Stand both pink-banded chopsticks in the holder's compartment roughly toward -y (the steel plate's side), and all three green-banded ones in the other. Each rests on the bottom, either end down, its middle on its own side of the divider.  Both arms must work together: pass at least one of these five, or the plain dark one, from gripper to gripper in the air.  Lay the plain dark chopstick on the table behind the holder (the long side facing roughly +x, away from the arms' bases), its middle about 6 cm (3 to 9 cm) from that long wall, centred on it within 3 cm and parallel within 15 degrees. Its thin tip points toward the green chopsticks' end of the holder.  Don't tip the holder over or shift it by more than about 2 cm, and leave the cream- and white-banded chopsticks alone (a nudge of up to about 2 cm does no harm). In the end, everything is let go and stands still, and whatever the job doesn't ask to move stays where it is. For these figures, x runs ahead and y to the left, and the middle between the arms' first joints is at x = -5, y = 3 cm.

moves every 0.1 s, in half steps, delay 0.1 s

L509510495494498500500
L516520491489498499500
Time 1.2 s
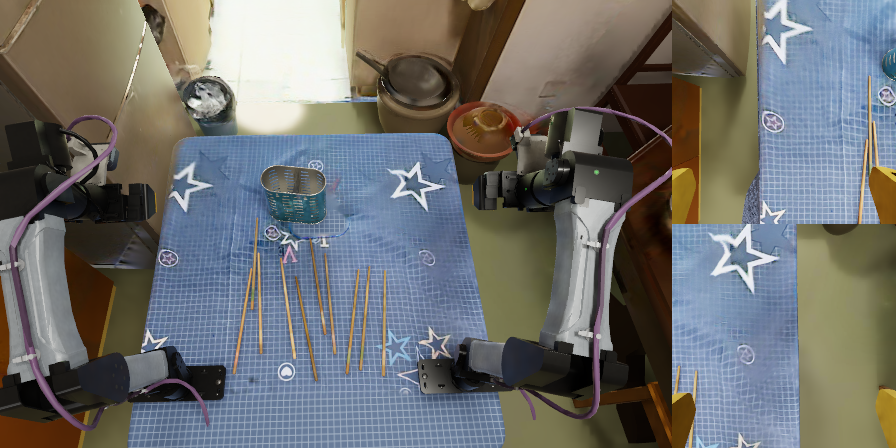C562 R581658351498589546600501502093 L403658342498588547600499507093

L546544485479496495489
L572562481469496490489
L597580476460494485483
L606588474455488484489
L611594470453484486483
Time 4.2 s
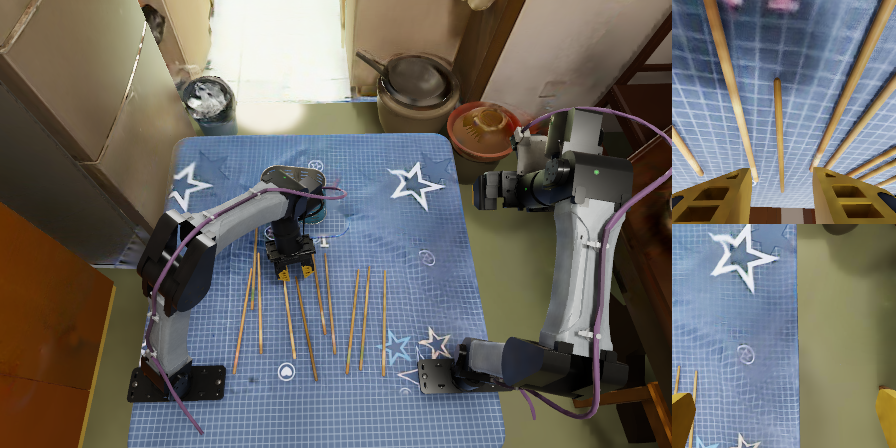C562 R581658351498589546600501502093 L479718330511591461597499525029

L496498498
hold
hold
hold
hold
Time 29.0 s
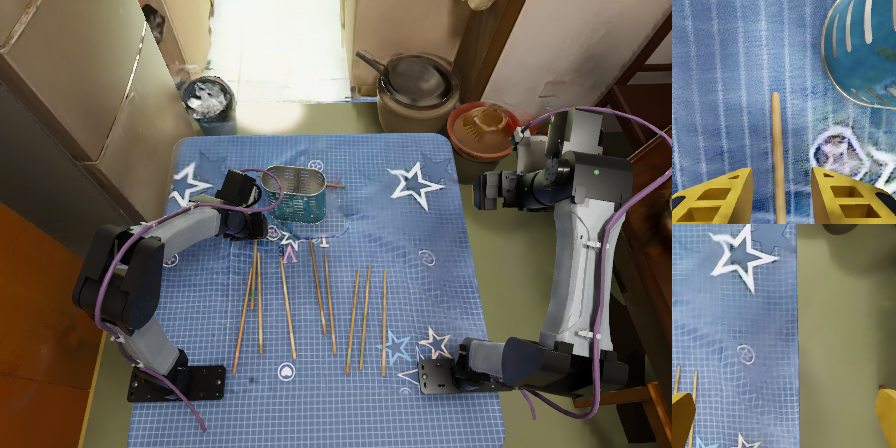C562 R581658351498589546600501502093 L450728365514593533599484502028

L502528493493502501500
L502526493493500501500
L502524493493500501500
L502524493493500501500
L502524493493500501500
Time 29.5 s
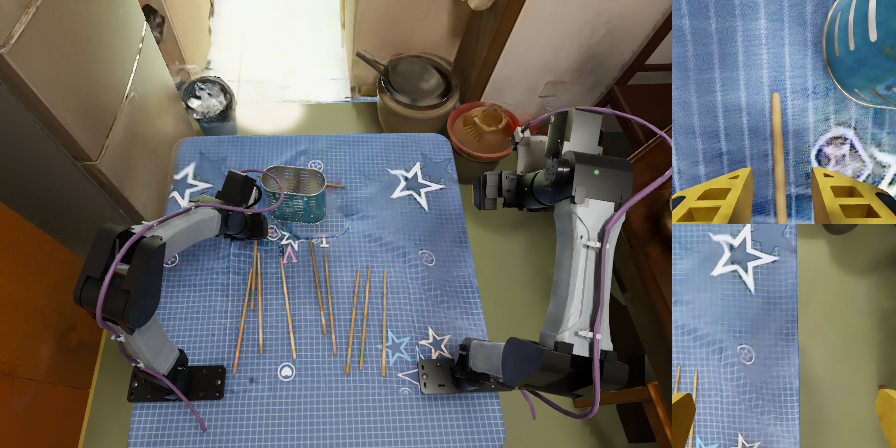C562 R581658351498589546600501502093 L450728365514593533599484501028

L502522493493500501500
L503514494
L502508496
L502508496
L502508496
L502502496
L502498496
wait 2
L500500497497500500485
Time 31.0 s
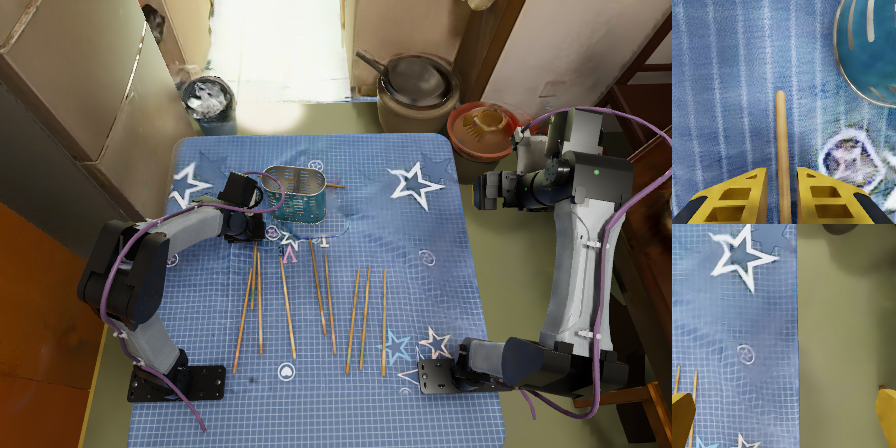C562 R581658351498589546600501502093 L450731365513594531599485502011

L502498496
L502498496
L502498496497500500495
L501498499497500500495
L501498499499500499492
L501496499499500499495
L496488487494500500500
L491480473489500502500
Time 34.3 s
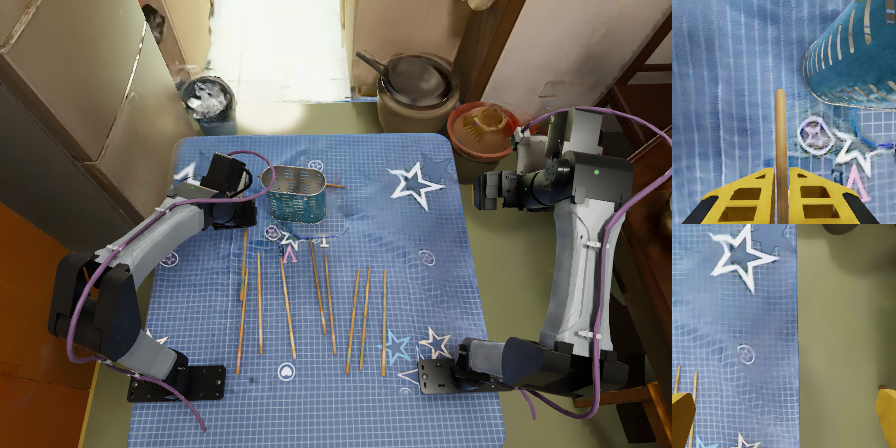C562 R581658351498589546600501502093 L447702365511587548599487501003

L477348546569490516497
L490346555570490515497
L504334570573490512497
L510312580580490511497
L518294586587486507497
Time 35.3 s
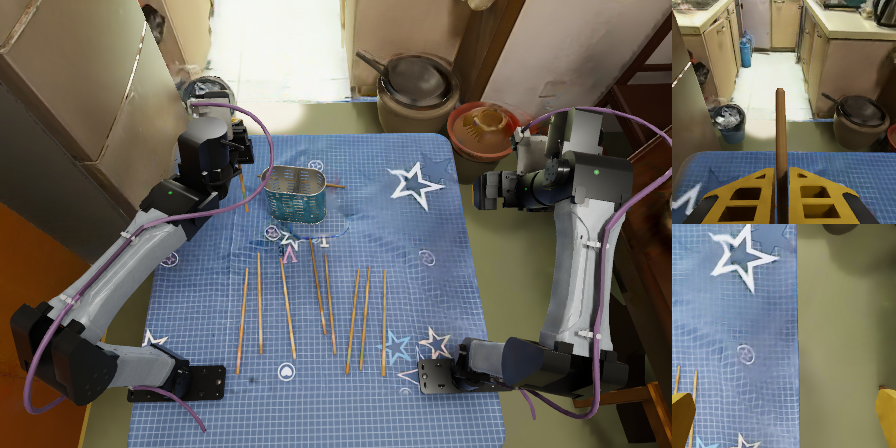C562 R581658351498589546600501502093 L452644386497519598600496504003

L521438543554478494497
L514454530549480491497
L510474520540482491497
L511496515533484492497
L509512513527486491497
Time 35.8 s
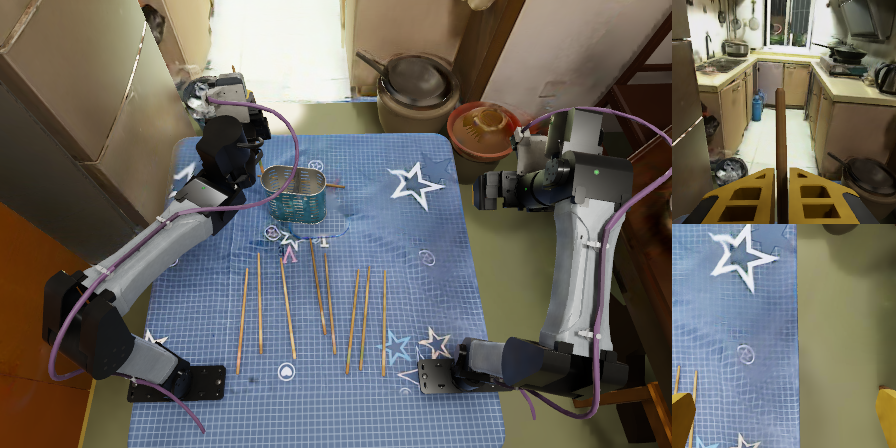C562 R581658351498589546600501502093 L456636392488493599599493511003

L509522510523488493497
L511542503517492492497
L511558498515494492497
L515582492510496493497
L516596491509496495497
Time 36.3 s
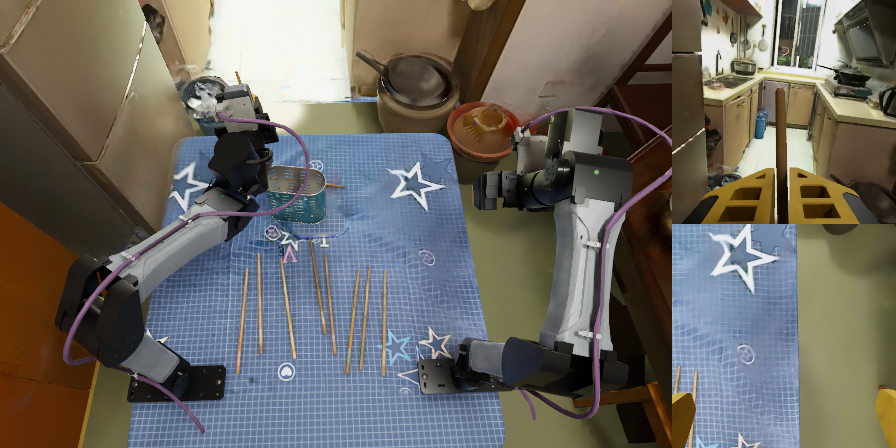C562 R581658351498589546600501502093 L457642392484485598598489514003

L515602489507496496497
L515600487506496495497
L512596484507496493497
L511594482507498493497
L512598484506498495497
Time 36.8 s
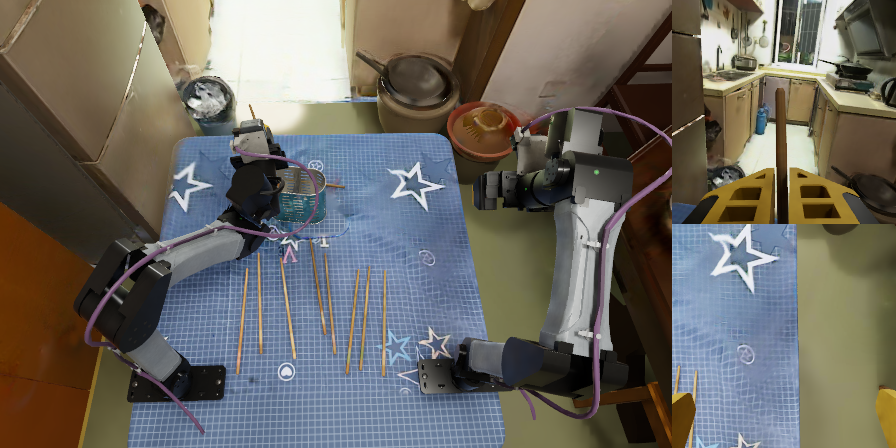C562 R581658351498589546600501502093 L460661390484485598598490514003

L511600485504498496497
L511592485501498499497
L508584485
L505562487501498499497
L503550489500498500497
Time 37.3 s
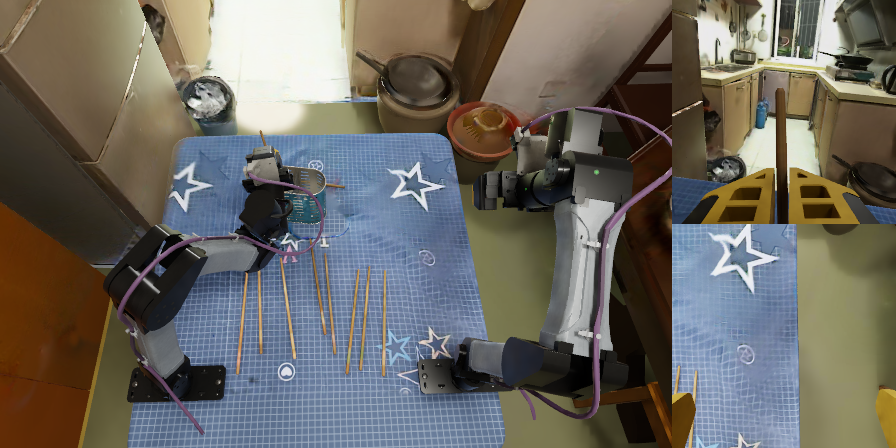C562 R581658351498589546600501502093 L463676389485486598599491514003

L501536489
L499530490
L499530490499498499517
L500532492497498500517
L500534492497500500513
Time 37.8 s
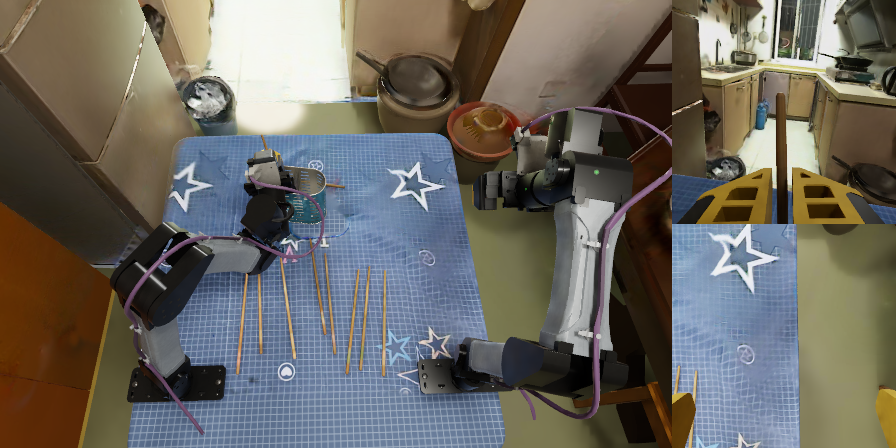C562 R581658351498589546600501502093 L463677388484485598598491515018

L500534492
L500530494
L500514497
hold
hold
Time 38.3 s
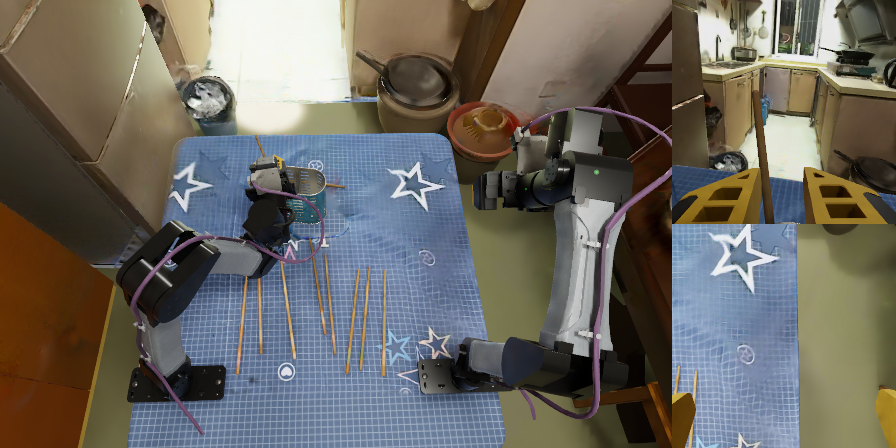C562 R581658351498589546600501502093 L463681388484486598599492515019

hold
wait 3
L502516496490500504500
L503530494478500509500
L508534479468502510500
L510528467460504509500
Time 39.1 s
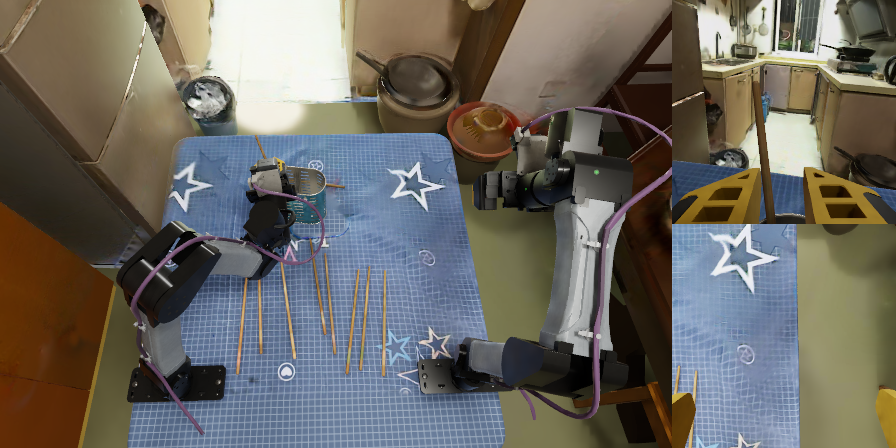C562 R581658351498589546600501502093 L464686386485495599599496514019

L511506452460508504500
L511496447460508498500
L510508442458510498500
L511526441453510499500
L514538438450512502500
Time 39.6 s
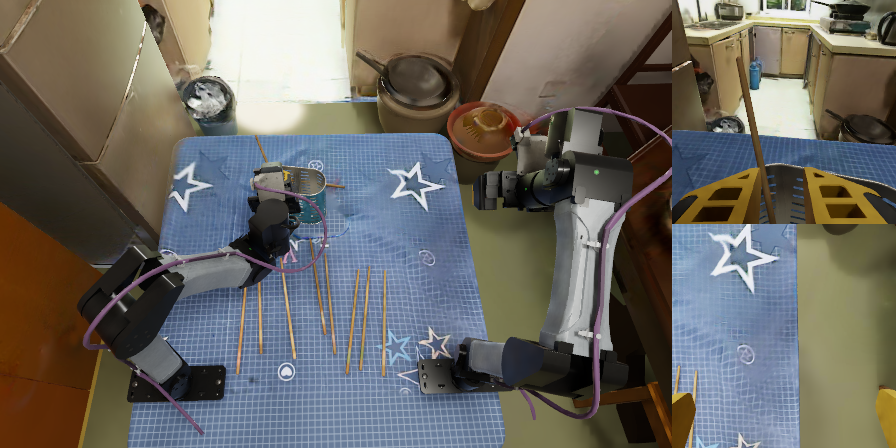C562 R581658351498589546600501502093 L468684377492513599599495509019

L516538437448512502500
L523534436448514499505
L526526436446514497505
L527528432443512497500
L526536428438510497500
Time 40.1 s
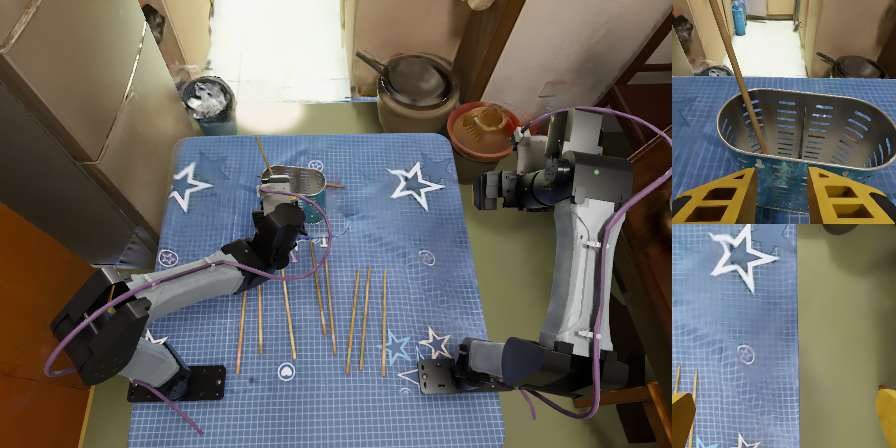C562 R581658351498589546600501502093 L473691366499541591600497502023

L527546419432508497500
L527554414426506499500
L533566411419502500500
L538580408412500504500
L537588407409496507500
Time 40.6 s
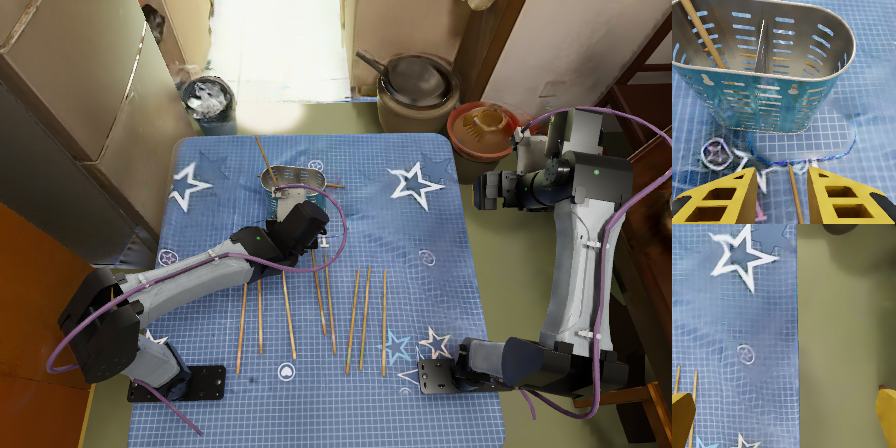C562 R581658351498589546600501502093 L483699355507573569600492499023

L533586405408494508500
L530576411410490508500
L530568417413488506500
L523556430425488506500
L516546443436490507500
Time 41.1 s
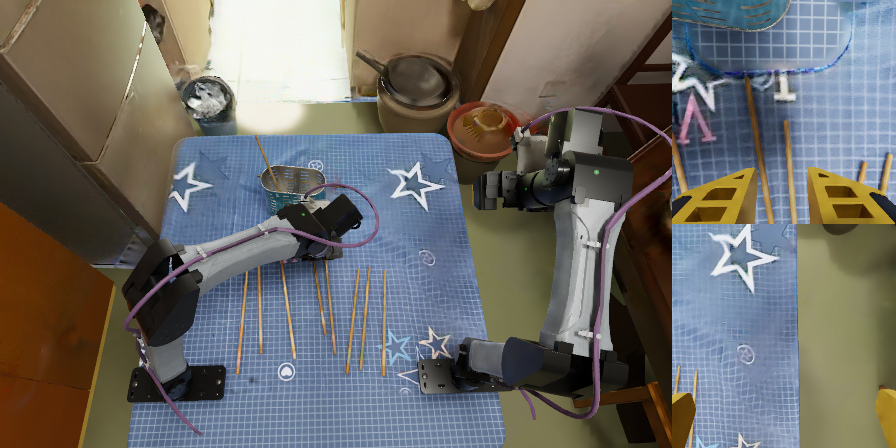C562 R581658351498589546600501502093 L495714345506596528600492506023

L502530460453490508500
L494516473466492507500
L486504478477494507500
L481496482483494508500
L477496486485496508500
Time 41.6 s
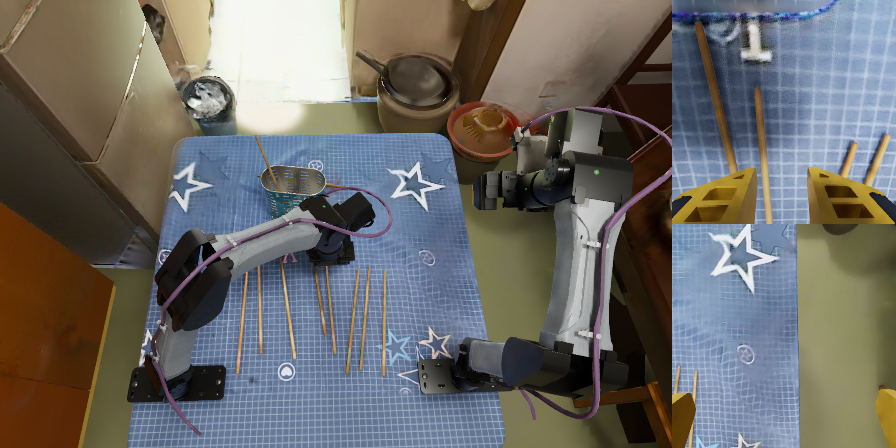C562 R581658351498589546600501502093 L500718342506599514599493509023

L477496486485496508500
L475496487487496509500
L476496489487496509500
L476498489490496509500
L478500490491498508500
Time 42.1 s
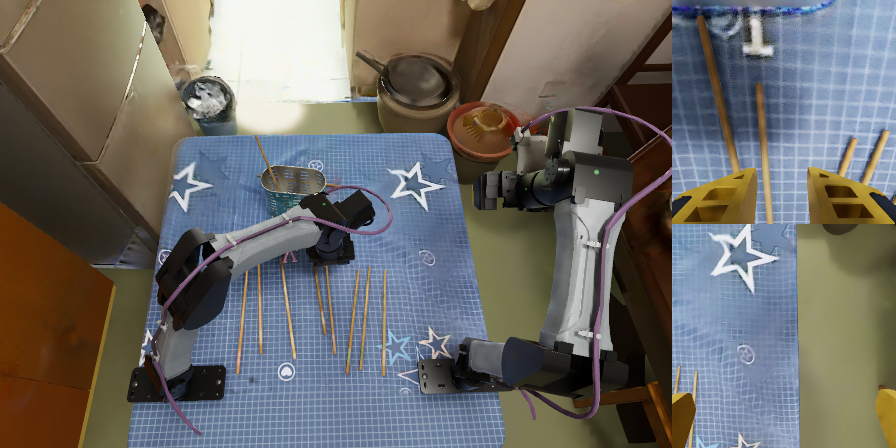C562 R581658351498589546600501502093 L499717342505599511599494510023

L481502488493498507500
L489502491496500504500
L496502496
hold
hold
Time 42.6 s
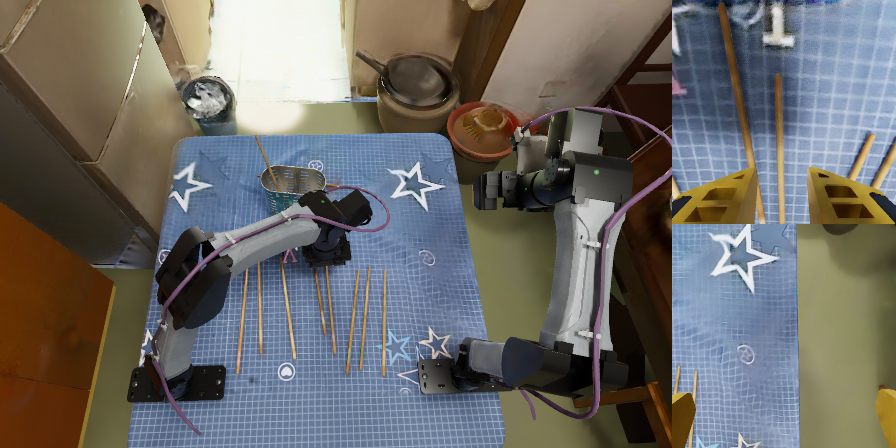C562 R581658351498589546600501502093 L497718340502600508599497511023

hold
L508510506503500497500
L514520512504500496500
L511538509
L508554509
L504558504503498497500
L505552506501498499500
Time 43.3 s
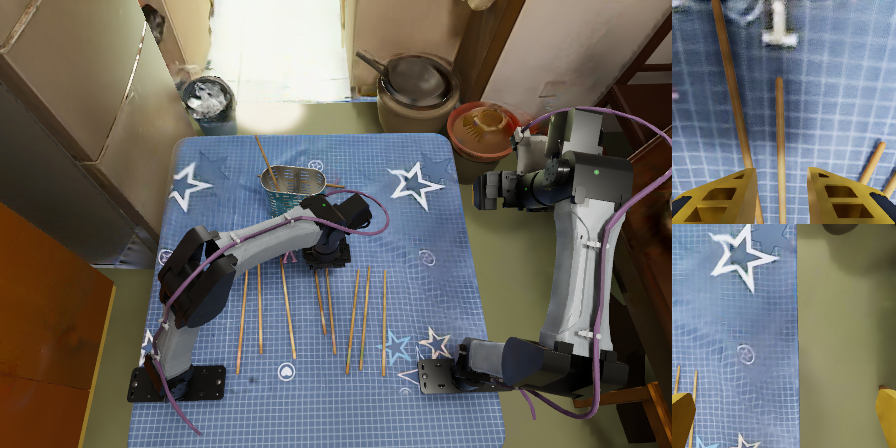C562 R581658351498589546600501502093 L496723340500600506599499511023

L508538509
L507528507
L505518506
L505514506
L505510506
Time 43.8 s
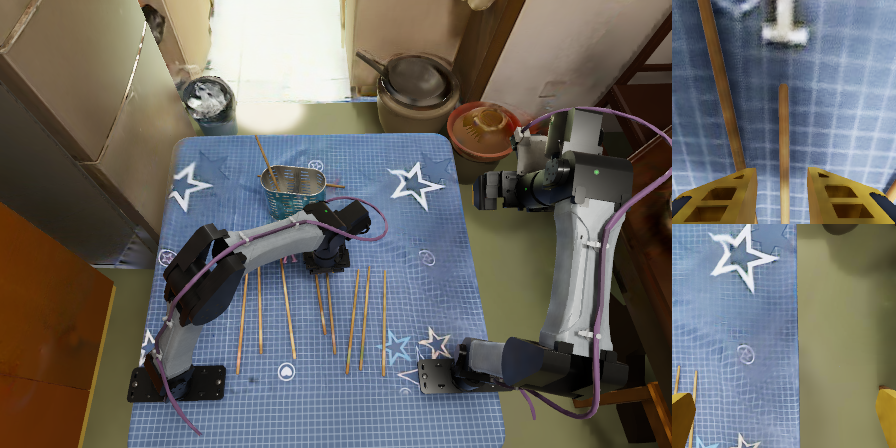C562 R581658351498589546600501502093 L496727340500600506599499511023

L504510504
L504510504
L504508504
L504506504
L504502504
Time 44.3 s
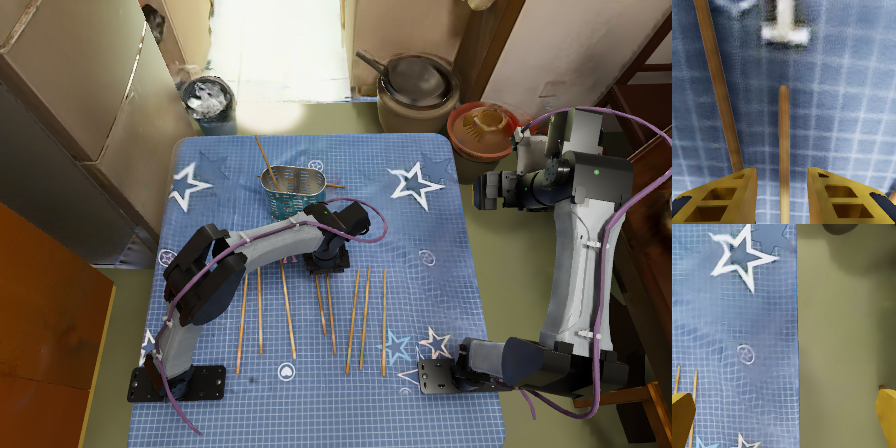C562 R581658351498589546600501502093 L496729340501600507599499512023

L504498504
L503498503
hold
hold
hold
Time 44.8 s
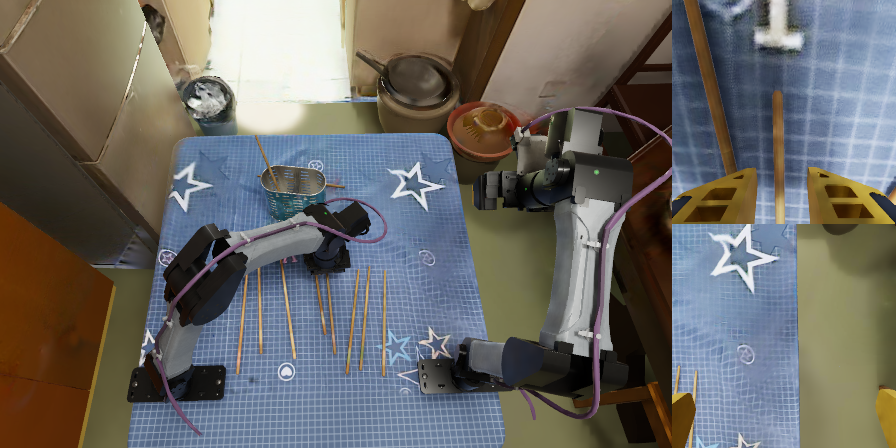C562 R581658351498589546600501502093 L497729340502600508599497512023

L501502501
L506504503
L506508503
L506512503
L506514503
L503516503
L501516501
L500518500
L499518499
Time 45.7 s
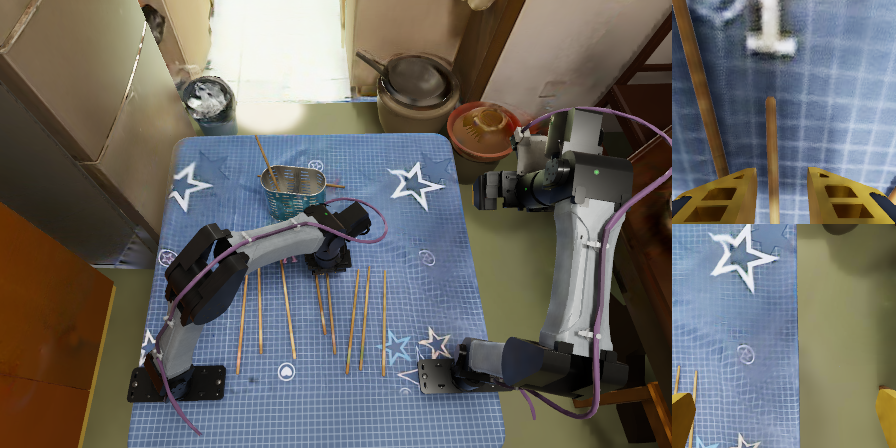C562 R581658351498589546600501502093 L498730341503600508599496512023

L497518497
L497514497
L497512497
L497512497
L497512497
L497510497
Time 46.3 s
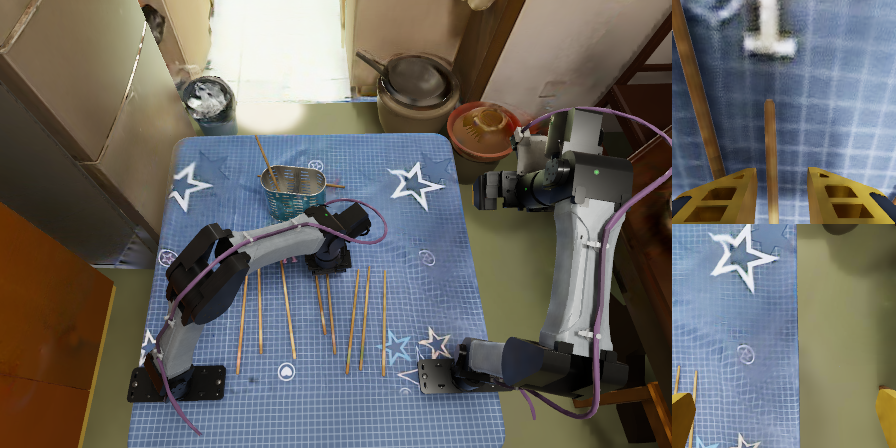C562 R581658351498589546600501502093 L497731341503600508599497512023

L499508499
L499508499
L497502497
L494498497
L494498497
L496498498
L496498498499500501476
L496498498499500501476
L497498500499500501492
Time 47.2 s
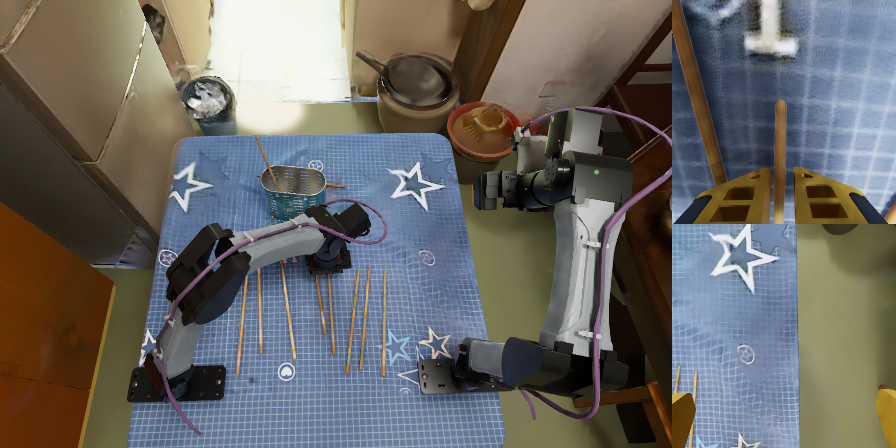C562 R581658351498589546600501502093 L497731341502600508599497512003

hold
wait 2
L488486489495502507497
L478474482491502511497
L484446485494502508497
L495420494499502501497
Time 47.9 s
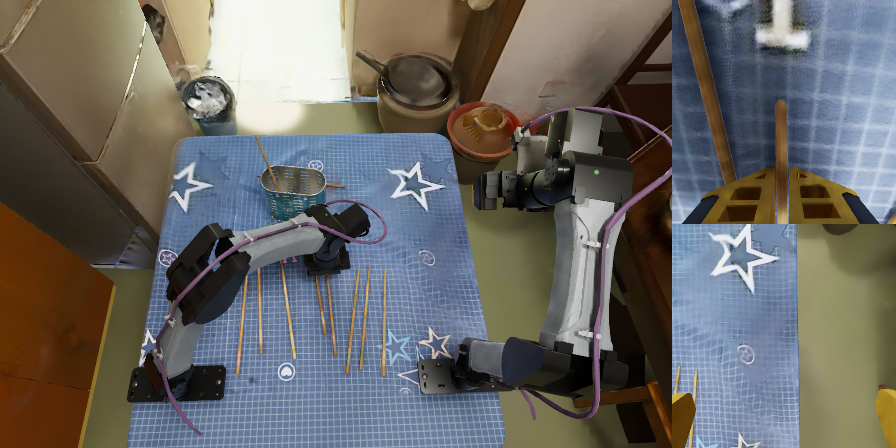C562 R581658351498589546600501502093 L496730340499600505599500512003

L507418505504500496497
L511422506506502492497
L507436505506502495497
L504444502506502495497
L503450500506502495497
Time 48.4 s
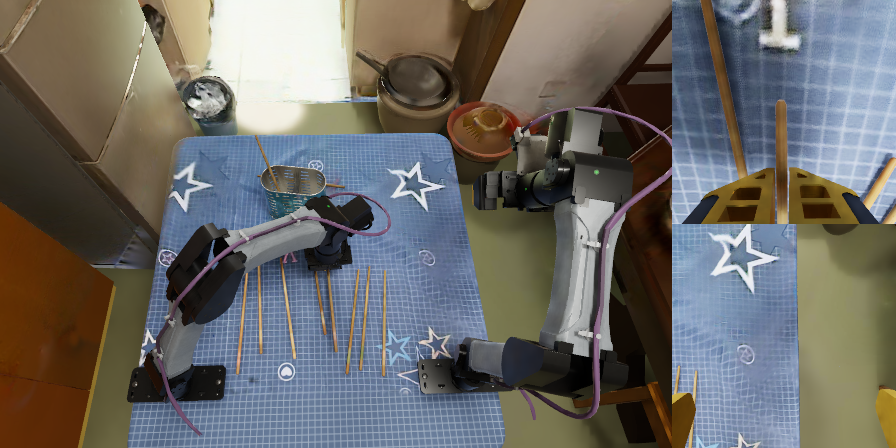C562 R581658351498589546600501502093 L497724341499600505599500512003

L503454500506500495497
L503454500506500495497
L503454500506502495497
L504456502505502493497
L504466502506500495497
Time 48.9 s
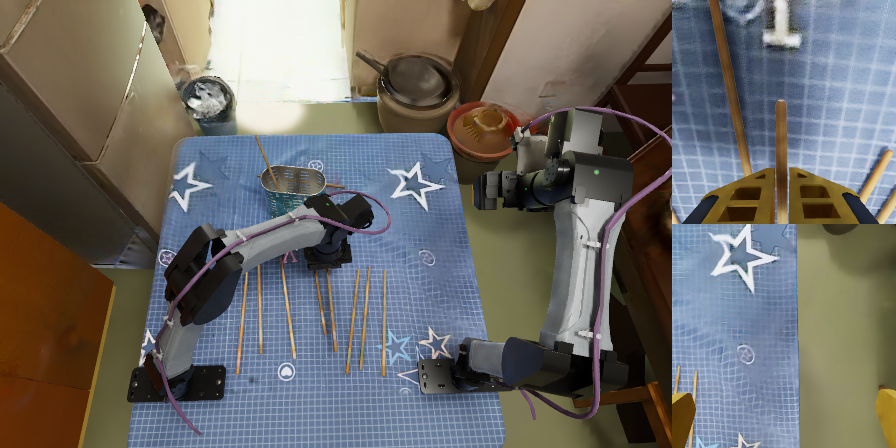C562 R581658351498589546600501502093 L497721341500600506599499512003

L503484500
hold
L499508499
L499510499
L500508500
L499508501
L499508501
L499508501
L500508500
L499508501
L499508501
L500508500
L500508500
L500508500
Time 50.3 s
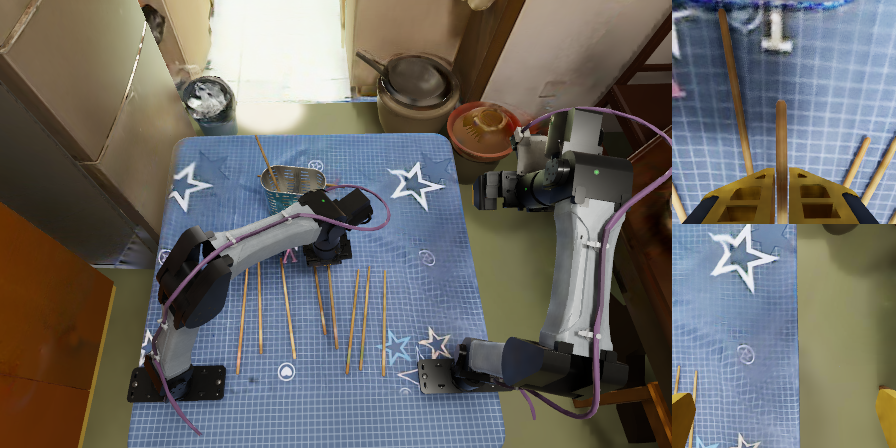C562 R581658351498589546600501502093 L497717341502600509599497512003

L500508500
L500508500
L500506500
L500504500
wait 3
L498486513510502502497
L494472527521502502497
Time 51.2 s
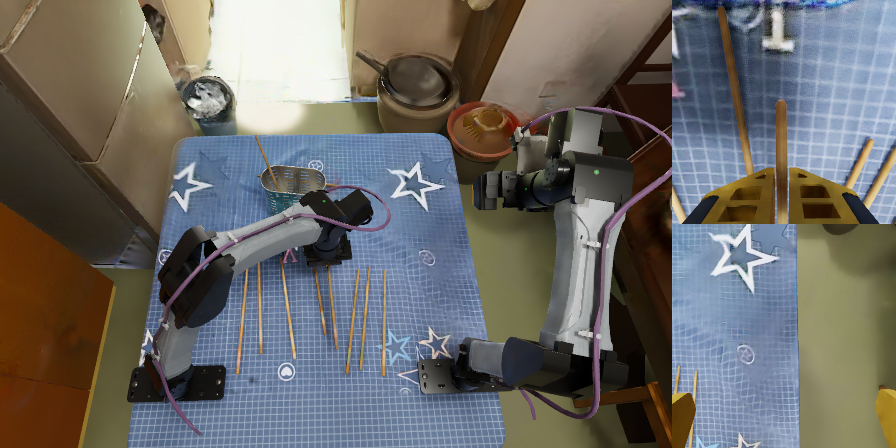C562 R581658351498589546600501502093 L497718341501600508599498512003

L498430545538506500497
L504388561555510496497
L513342574568514489497
L524302583577518481497
L529280592583520476497
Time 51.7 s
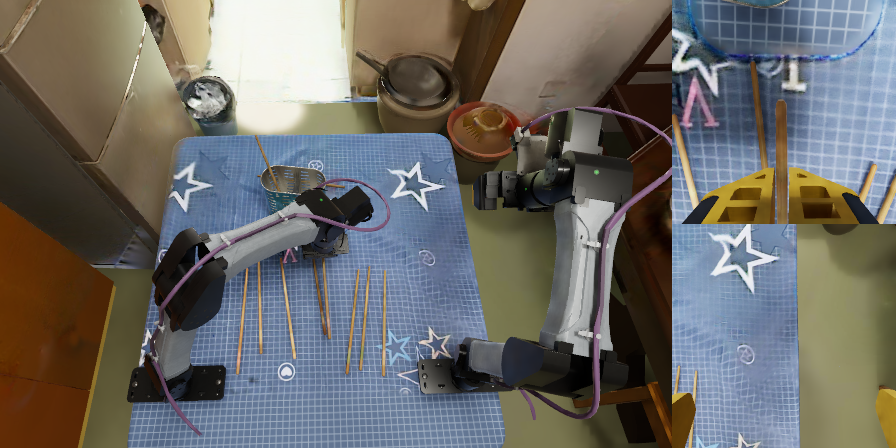C562 R581658351498589546600501502093 L495707349497595531600500509003

L525282593582520477497
L521288592582518480497
L518290594580514481497
L515282597582512480497
L511268598586510479497
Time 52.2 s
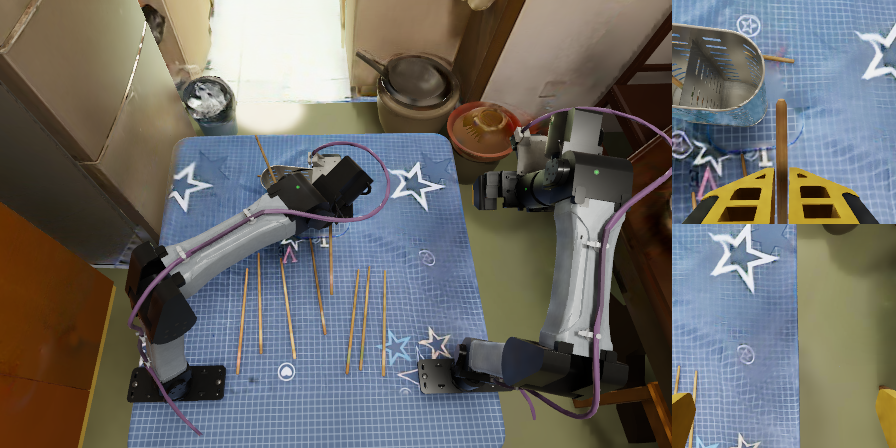C562 R581658351498589546600501502093 L499679364510575565599491496003

L501254602593506478497
L494242600600504479497
L487260590597504488497
L479278578594502496497
L474316558583500503497
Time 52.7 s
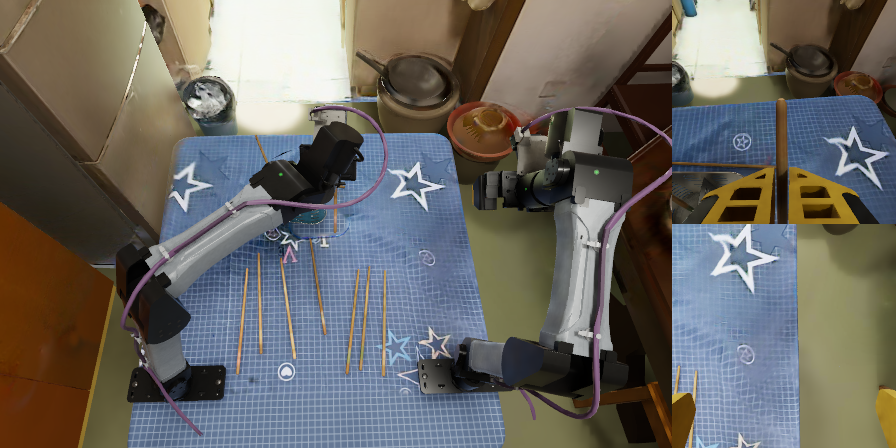C562 R581658351498589546600501502093 L501653382516541590599493486003

L471352542572498508497
L472390526560498510497
L472406517553496511497
L473416509548496508497
L473416503547496504497
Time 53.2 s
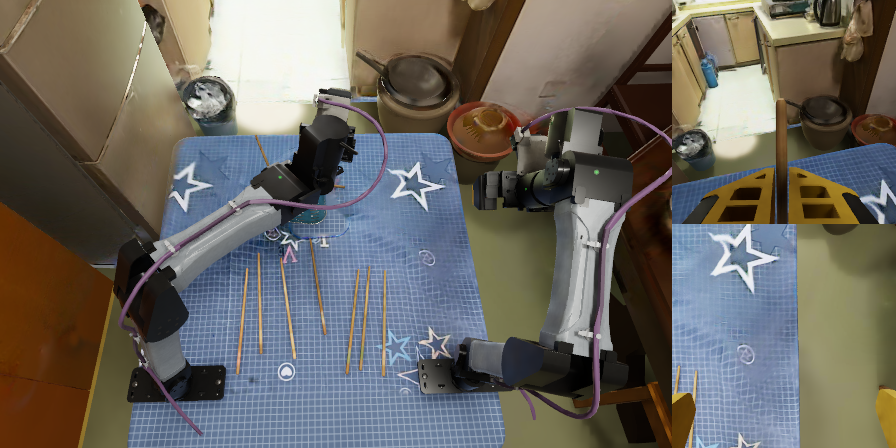C562 R581658351498589546600501502093 L500649389513519597598510485003

L469438496540496499497
L465456491536496495497
L460474485529498490497
L458480484529498487497
L458484484528498483497
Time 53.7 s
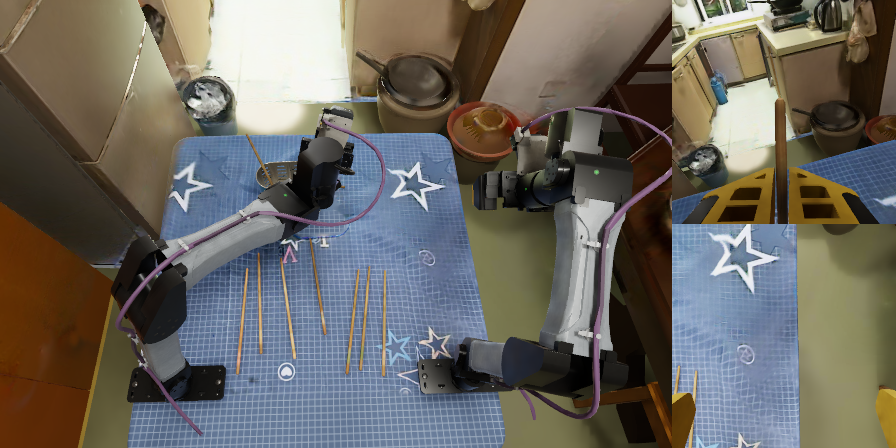C562 R581658351498589546600501502093 L498660389512515598597518485003

L461484484528498483497
L464484484528498480497
L467484484528498480497
L468488486526498481497
L471496489525500483497
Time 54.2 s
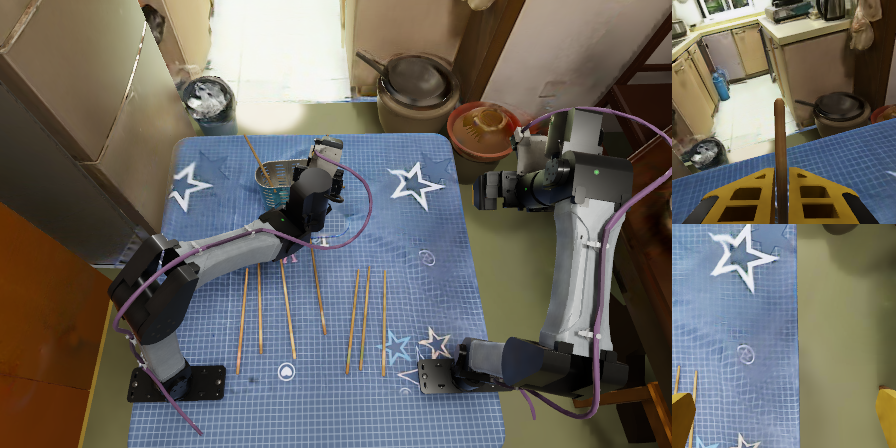C562 R581658351498589546600501502093 L493676386512514598597519486003

L474498492522500486497
L479502495519500488497
L486496499516500491497
L490496501513500494497
L493482504513500494497
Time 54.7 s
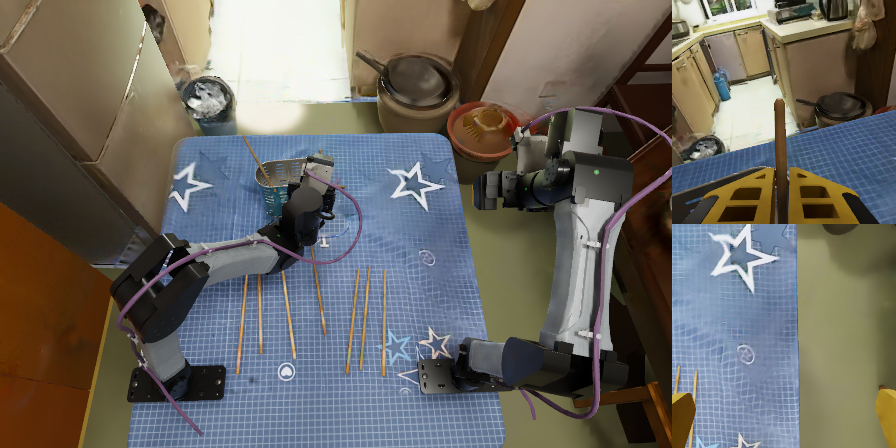C562 R581658351498589546600501502093 L490683384512511599598517487003

L493478504513500494497
L493480504512500495517
L493480504510500493517
L491480502510500493513
L491478502510500493500
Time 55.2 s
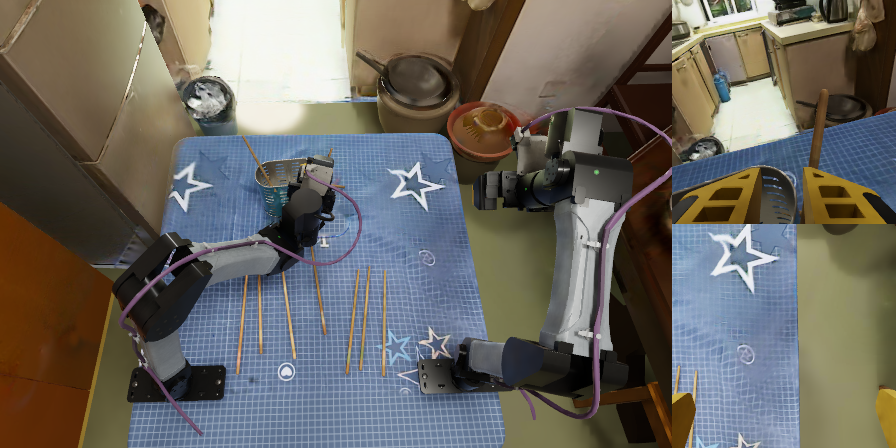C562 R581658351498589546600501502093 L490683384511511599598517487019

L494476503510500493500
L499474501509502495500
L503478500507502496500
L501484499506502497500
L501490499
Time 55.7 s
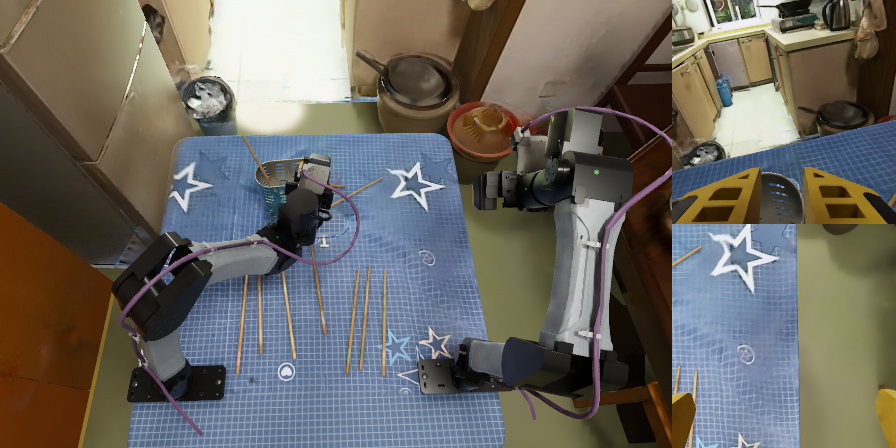C562 R581658351498589546600501502093 L489681384511506599598516488019

L501494499
hold
hold
hold
R498506510499504499500 L513530494484514512500
R496512522497510497500 L525560486468530524500
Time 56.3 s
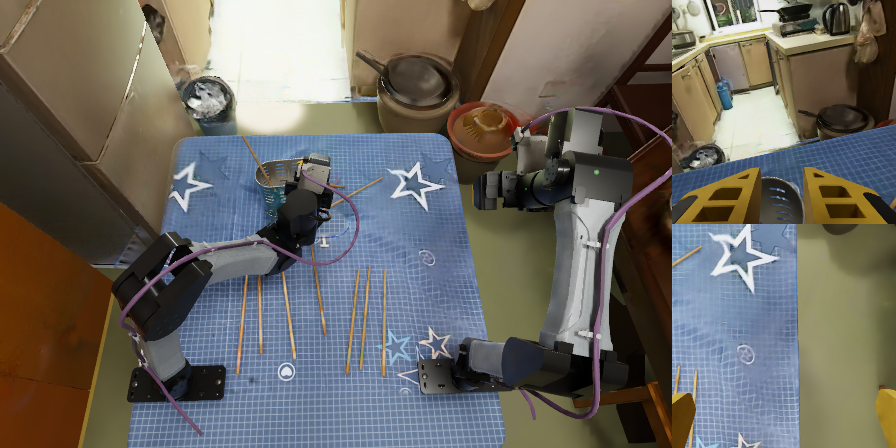C562 R581658351498589546600501502093 L489681384512506599598516487019

R474534545492520500489 L520572477453542535500
R453554570487530504489 L509566468443548538500
R435576589484540506483 L495538462443552535500
R427586596483552508488 L491520457443554533500
R425590595484560506483 L491506457445554528500
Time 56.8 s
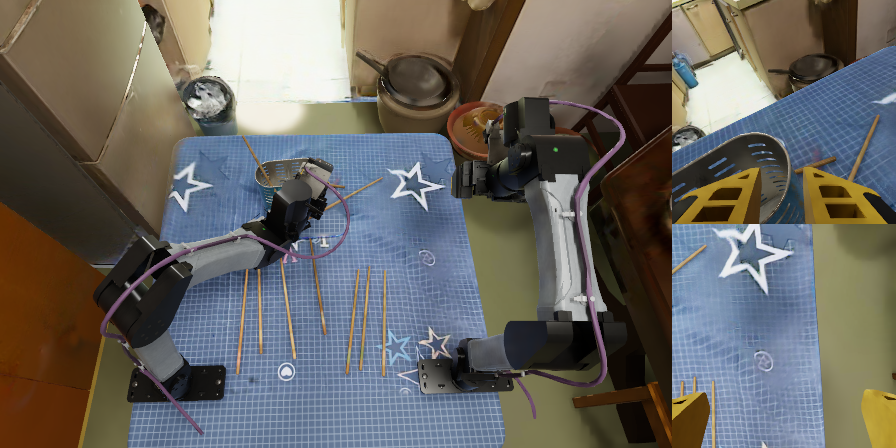C562 R568669362499593536600504492072 L488692382531538587587526458019

R423590594488562505489 L492498453443556527500
R423580594494566503483 L490496447442556525505
R423572597501566501488 L486496443441556524505
R422570598506566500483 L482496438442556523506
R420578594506566500489 L479502435442558523500
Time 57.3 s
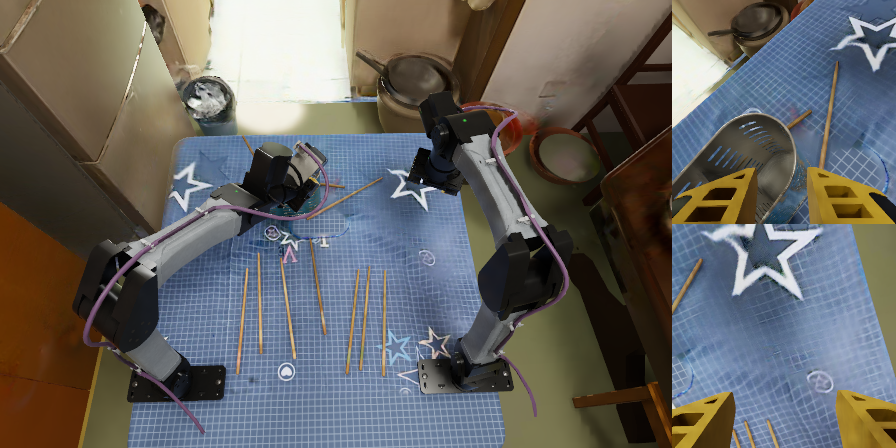C562 R550689378506597524592504461045 L484687380546563562568520429024

R420582591507566499483 L478516437441558521505
R421586588508564500488 L476534435437558522500
R422588584511564501494 L475542439439558523505
R424588583514562501500 L476536441444558518500
R433580572514556501500 L480528454455554516500
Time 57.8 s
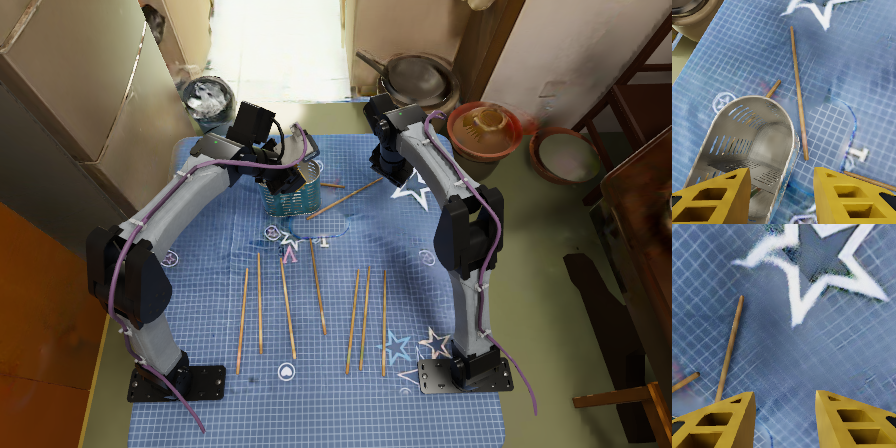C562 R532707395511597523573508432028 L480685379552580531542508409032

R442572561514550501500 L482524462464552511500
R463554539511540501500 L487522471473546509500
R479538524509530498500 L491522478478540506500
R495524513506520495500 L494518478483530505500
R501514507505512493500 L498516477486522502500
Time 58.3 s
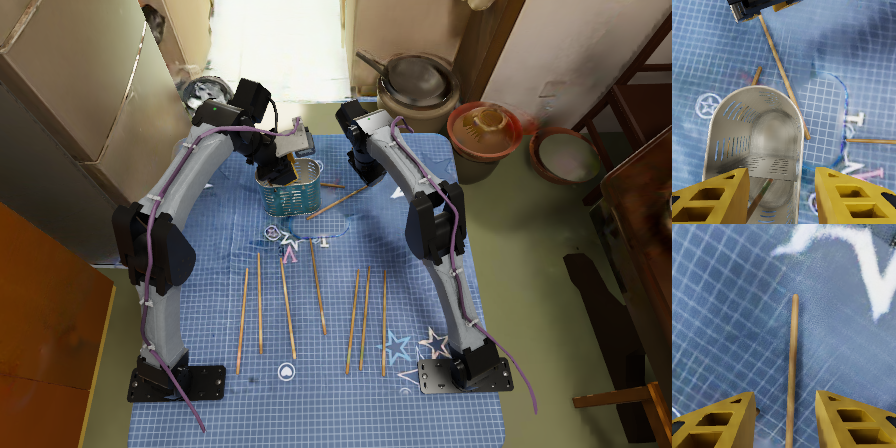C562 R523716403511596526556516419028 L477686383552584514519505402032

R504514504503508492500 L499512472484514501500
R504514502500506492500 L500510470483510499500
R504514502499504490500 L501510472483506499500
R503514500499502490500 L501512472482504501500
R504516496498502491500 L503512473482504501500
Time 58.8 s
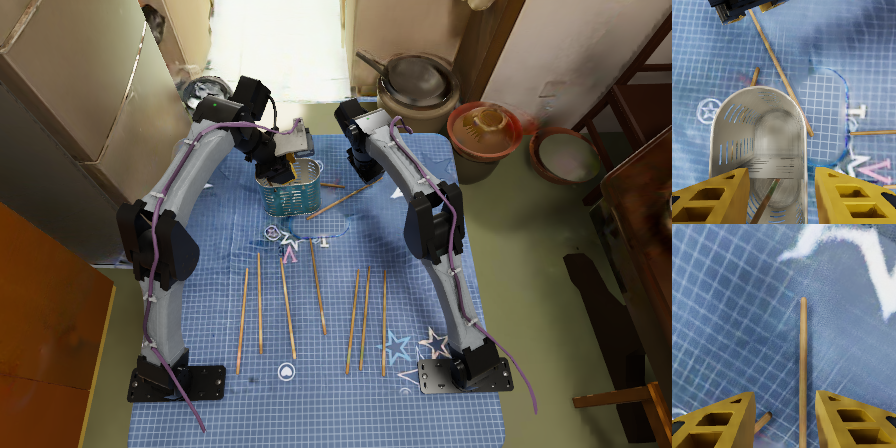C562 R522716405512595529554518418028 L477686383552584513514506401032

R508516490496500493500 L501512472482504501500
R508510490496500496500 L501512475483502499500
R509510492496500496500 L500510476484502501500
R506508492 L498506483490500501500
R505508493 L499504490
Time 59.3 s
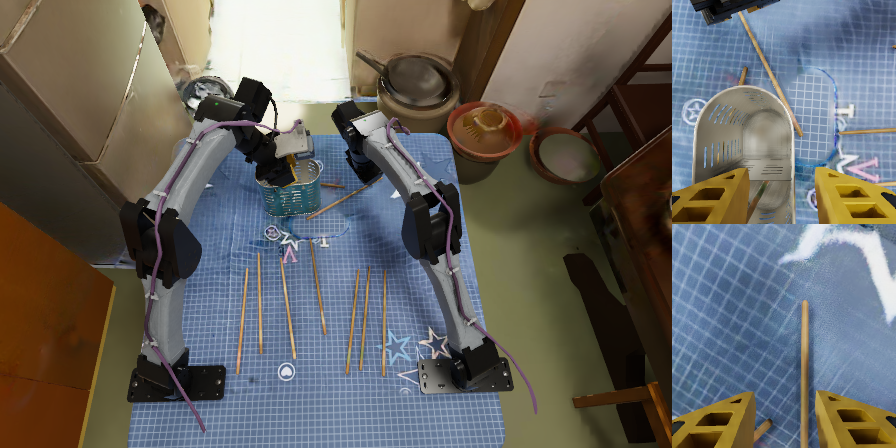C562 R522717405515595529554517418028 L477687380553585506513500401032

R503506494 L499502496
R502502496
hold
hold
hold
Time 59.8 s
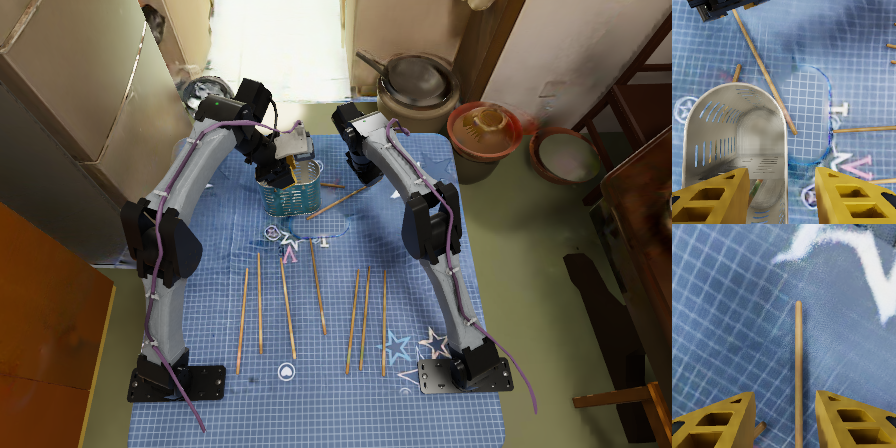C562 R523718404516595528554515417028 L477688380553585506513499401032

hold
R495506513506500503500
R490514525511500506500
R493530522510500505500
R496536522508500506500
R498534521508500506500
R500530521508500506500
